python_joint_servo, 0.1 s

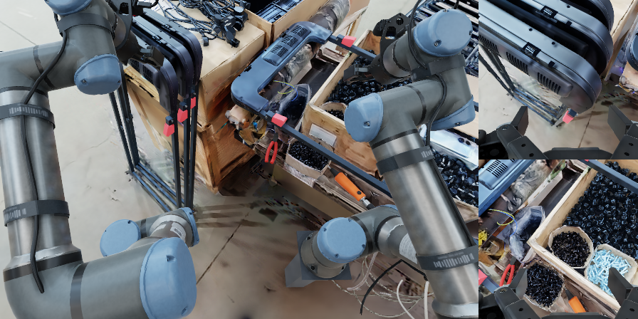R joints -73 -53 -111 -76 81 16, 372 -368 440, 50 0 -86, -2 -100 -1, 87. L joints -74 -63 -101 -83 79 25, 414 234 466, 43 -7 -90, -20 -98 -1, 88. Camera -190 -27 1016, 49 0 -87, -1 -100 -1
right.servo_j([-1.270, -0.925, -1.946, -1.331, 1.421, 0.274])
right.gripper.move(0.087)
left.servo_j([-1.289, -1.094, -1.759, -1.441, 1.377, 0.431])
left.gripper.move(0.088)

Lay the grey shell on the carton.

left.servo_j([-1.527, -1.236, -1.652, -1.414, 1.444, 0.302])
